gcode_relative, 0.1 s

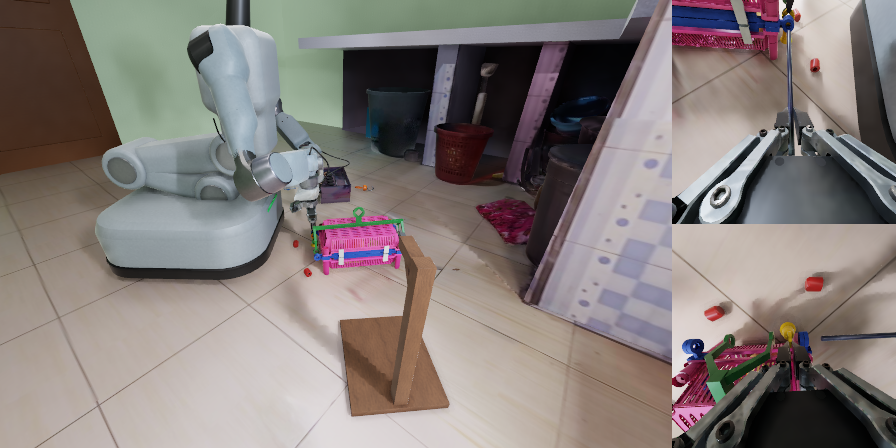R 211 -50 100, 6 3 -100, -16 99 2, 5. L 179 158 90, 4 -68 -73, -98 -16 9, 8. Camera 328 -1060 712, -2 87 -49, 100 3 0

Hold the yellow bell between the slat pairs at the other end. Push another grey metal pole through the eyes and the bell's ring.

T1 G91 G1 X0.0 Y0.0 Z0.0 A0.0 B0.0 C0.0 S0.0
T2 G91 G1 X0.2 Y-2.1 Z-0.7 A0.0 B0.0 C0.0 S0.0
